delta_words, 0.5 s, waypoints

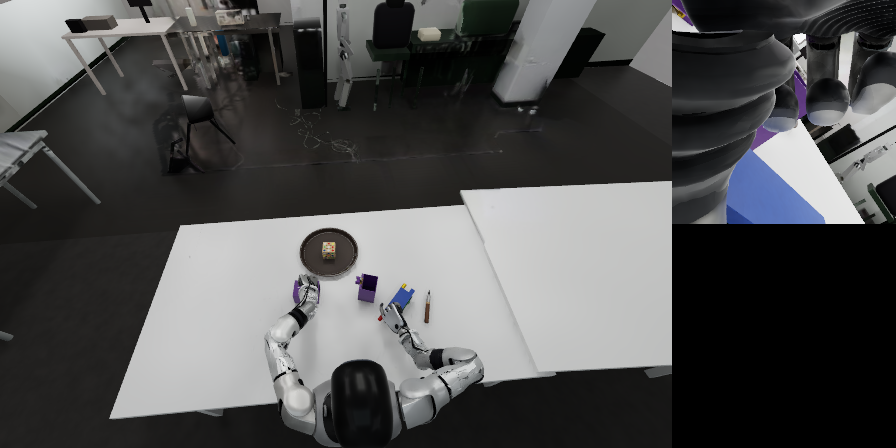R 201 998 398, 36 69 63, 76 18 -62, 77, tips -15 -58 134, -15 -151 127, 4 -79 86, 19 -84 84, 33 -87 74. L -127 1004 492, -26 97 0, 4 1 100, 69, tips -19 58 138, -20 142 132, -1 79 85, 14 83 83, 28 83 77. Camera 1062, -1 77 64, 100 2 0

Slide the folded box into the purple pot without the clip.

R left 2 up 1 tipaway 0 open 4t500500500i500501500m500500500r500500500 L up 15 away 1 tipaway 0 close 43
